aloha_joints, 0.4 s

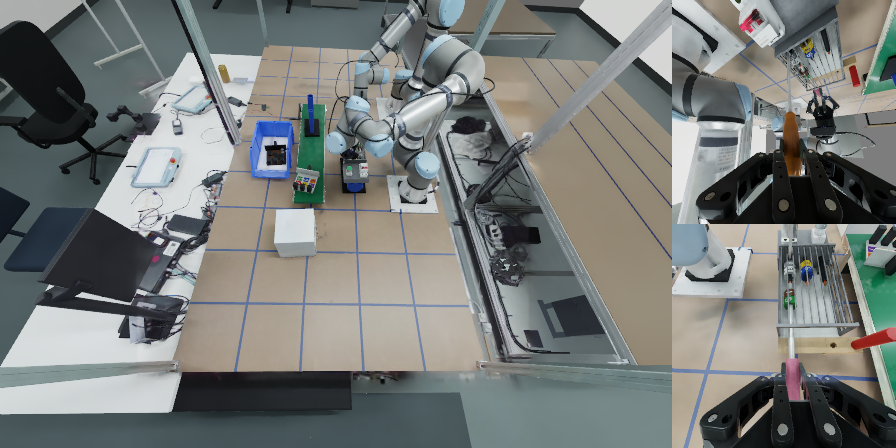R joints 112 -91 134 -143 -65 -68, 295 14 124, -2 44 -90, 100 4 0, 21. L joints -60 -88 -106 -139 65 -12, 291 254 326, -48 -77 -41, 85 -53 1, 25. Camera 461 1142 1032, -4 -49 -87, -100 0 5
[-1.040, -1.528, -1.852, -2.430, 1.131, -0.209, 0.28, 1.954, -1.581, 2.341, -2.499, -1.140, -1.185, 0.23]

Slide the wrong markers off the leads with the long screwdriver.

[-1.039, -1.529, -1.853, -2.430, 1.132, -0.208, 0.00, 1.962, -1.572, 2.334, -2.504, -1.142, -1.176, 0.00]
